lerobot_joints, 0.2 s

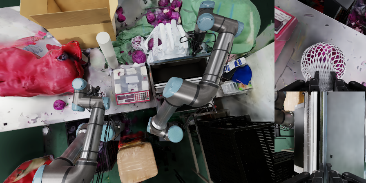R joints 71 -60 49 -52 -104 65, 560 -375 339, -50 -9 -86, 85 14 -51, 8. L joints 88 -114 135 -110 -90 -37, 295 371 157, 0 1 -100, -57 82 1, 26. Camera 91 30 1216, 21 0 -98, 1 -100 0
{"right_j1.pos": 70.7, "right_j2.pos": -59.6, "right_j3.pos": 48.8, "right_j4.pos": -51.9, "right_j5.pos": -104.3, "right_j6.pos": 64.6, "right_grip.pos": 10, "left_j1.pos": 87.9, "left_j2.pos": -114.4, "left_j3.pos": 135.1, "left_j4.pos": -110.5, "left_j5.pos": -89.9, "left_j6.pos": -37.0, "left_grip.pos": 29}

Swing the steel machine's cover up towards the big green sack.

{"right_j1.pos": 71.2, "right_j2.pos": -57.5, "right_j3.pos": 44.9, "right_j4.pos": -49.7, "right_j5.pos": -104.2, "right_j6.pos": 65.1, "right_grip.pos": 0, "left_j1.pos": 87.9, "left_j2.pos": -114.4, "left_j3.pos": 135.1, "left_j4.pos": -110.5, "left_j5.pos": -89.9, "left_j6.pos": -37.0, "left_grip.pos": 0}
